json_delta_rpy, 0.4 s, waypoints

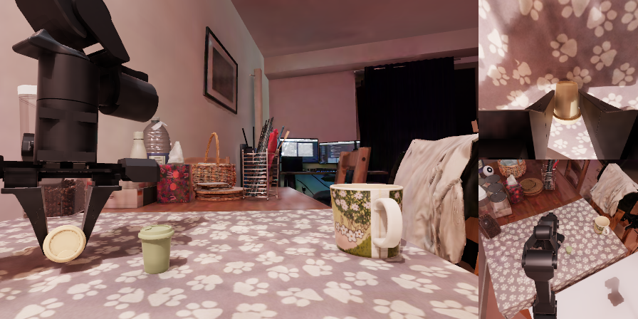R 239 -136 33, -4 2 -100, 56 -83 -4, 25. Camera -42 -322 109, 100 0 2, 0 -100 -2

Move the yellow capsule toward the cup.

{"arm": {"position": {"x": -1.0, "y": -3.0, "z": -1.0}, "rotation": {"roll": 0.0, "pitch": 0.0, "yaw": -0.6}, "grip": 0.23}}
